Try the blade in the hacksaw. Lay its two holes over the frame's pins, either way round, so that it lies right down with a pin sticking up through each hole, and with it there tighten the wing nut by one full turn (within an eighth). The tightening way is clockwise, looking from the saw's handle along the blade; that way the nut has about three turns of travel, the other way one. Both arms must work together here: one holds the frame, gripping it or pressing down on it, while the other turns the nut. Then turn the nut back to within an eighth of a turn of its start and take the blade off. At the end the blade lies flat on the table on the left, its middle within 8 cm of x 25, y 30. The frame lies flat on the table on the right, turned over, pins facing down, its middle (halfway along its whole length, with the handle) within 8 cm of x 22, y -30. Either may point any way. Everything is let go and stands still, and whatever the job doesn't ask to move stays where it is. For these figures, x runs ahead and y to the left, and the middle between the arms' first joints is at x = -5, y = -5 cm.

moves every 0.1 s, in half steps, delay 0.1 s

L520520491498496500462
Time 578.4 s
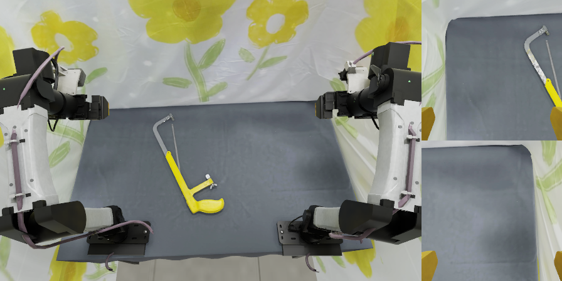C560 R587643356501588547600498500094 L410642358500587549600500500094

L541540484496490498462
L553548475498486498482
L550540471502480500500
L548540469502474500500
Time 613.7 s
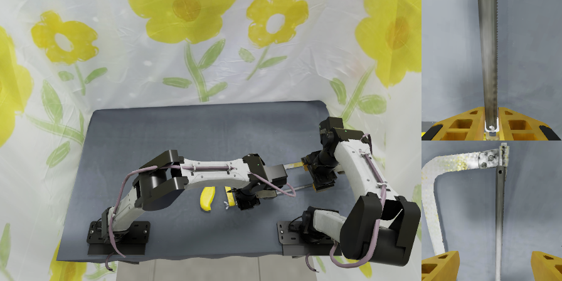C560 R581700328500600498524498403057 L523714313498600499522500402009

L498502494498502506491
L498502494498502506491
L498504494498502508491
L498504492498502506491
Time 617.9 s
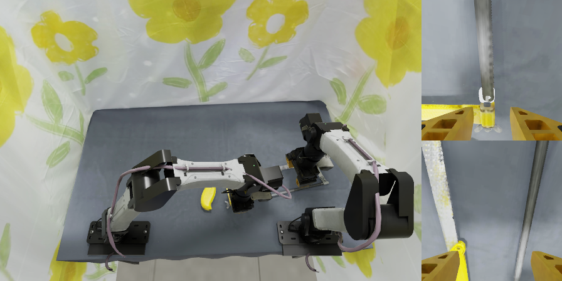C560 R568705333490599493524495403057 L518711310496600499520500402029

R432494544501508520500 L446480497503492490500
R430502536499508520500 L462488506502494492500
R432510534501508518500 L481496515502494494500
R438510530499506516500 L481502515
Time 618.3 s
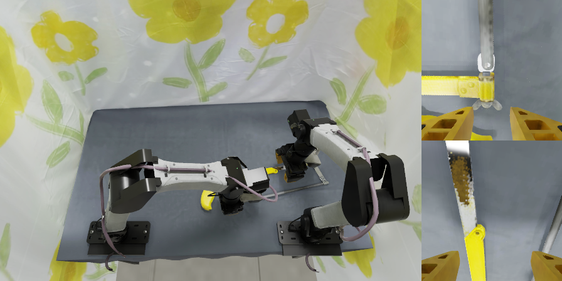C560 R559707338482598493522497402057 L511710309501600500521500402029

R453514519499506512500 L487496513
R465518514500504508500 L492488508
R470522508500504506500 L498484508502498494500
R476524495 L498484508502498494500
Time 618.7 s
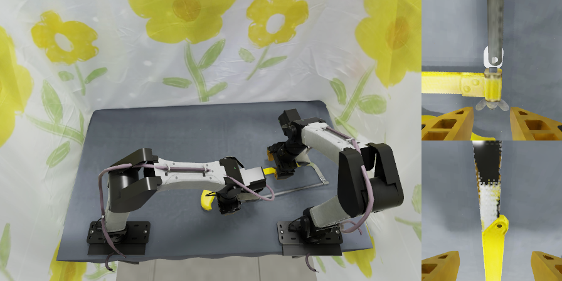C560 R553710342477597495520499402057 L509712310500600500522500403029

R483520489494502502500 L498484508
R487518491 L496484508
R490518493 L498486508
R490520493 L498492504
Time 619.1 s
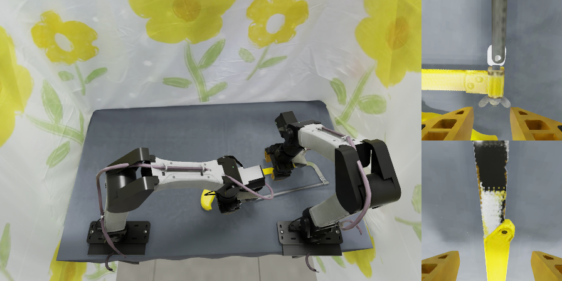C560 R551714342476597495519499402057 L509711310502600500523500403029

R491520490
R491520490
R491514490
R492508492
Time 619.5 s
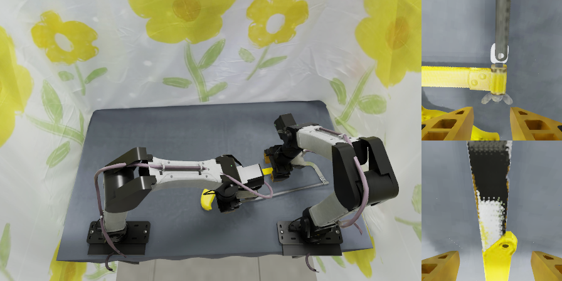C560 R551716342476597494519499402057 L509710311503600500523500403029

R490504495
R490504495
R490502495
R492502494
R494502494
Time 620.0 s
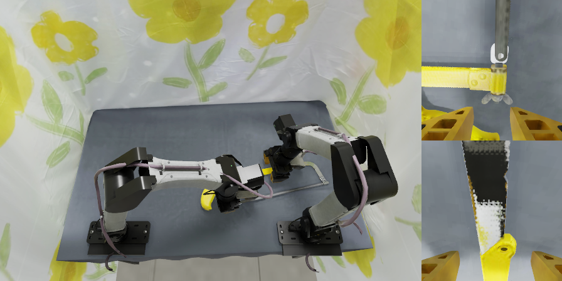C560 R551717342476597494519498402057 L509710311503600500523500403029

R496502496
R498502496
hold
hold
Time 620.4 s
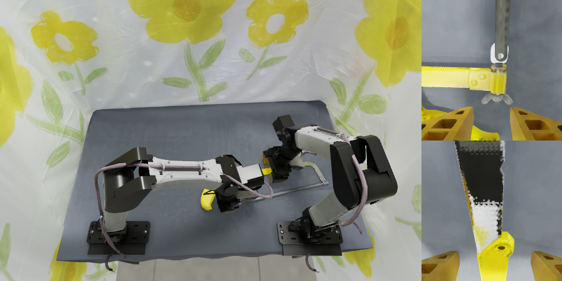C560 R550717341476597493519498402057 L509710311503600500523500403029

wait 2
R500500500500500500460
R500500500500500500460
R500500500500500500465
R500500500500500500476
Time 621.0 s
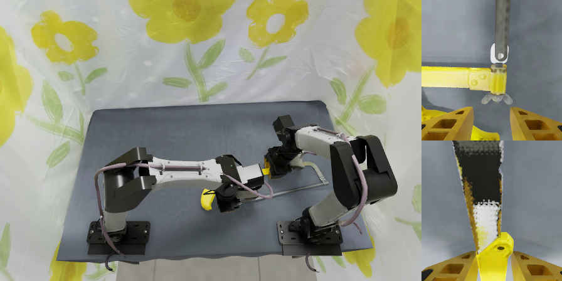C560 R550717341476597493519498402025 L509710311503600500523500403029

R500500500500500500476
R500500500500500500476
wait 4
L498512500500500504500
L494524500498500508500
L490536501497500512500
L486548501497500516500
L484556501495498518500
L482560501495498520500
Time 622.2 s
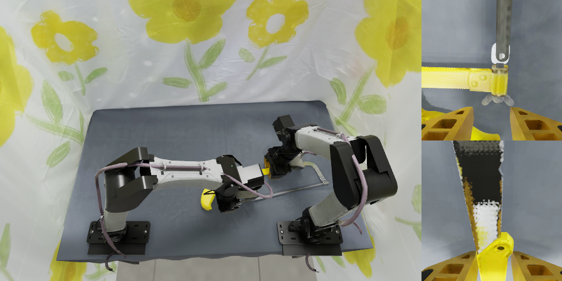C560 R550717341476597493519498402025 L509711311501600500523500403029

L484548501497498516500
L488538501497498512500
L490534501499498510500
L490534501499498510500
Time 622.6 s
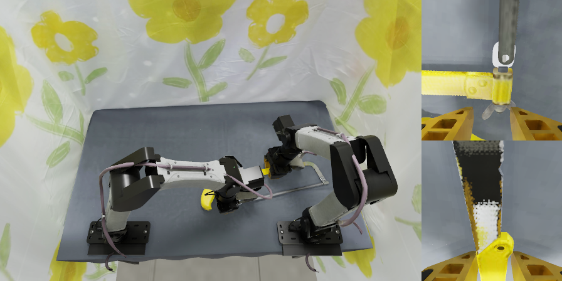C560 R550717341476597493519498402025 L508714311498600499524499403029

L493532484499504510500
L496530470499510510500
L498526470499510510500
L501518474500508506500
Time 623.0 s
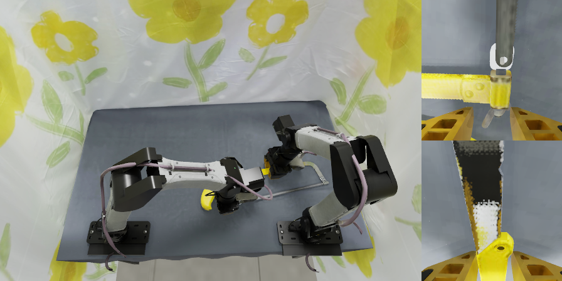C560 R550717341476597493519498402025 L508715310497600498523499403029

L501510480500506504500
L503498488502504500500
L507488490502504498500
L512478491502504494500
L514468491503504490500
L514468491503504490500
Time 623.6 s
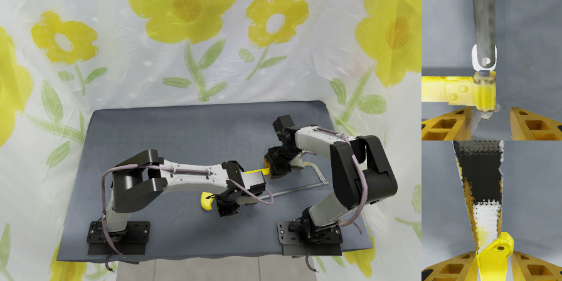C560 R550717341476597493519498402025 L508716308497600499521499402029

L514470491504504492500
L510480491502504494500
L508486492
L508486492
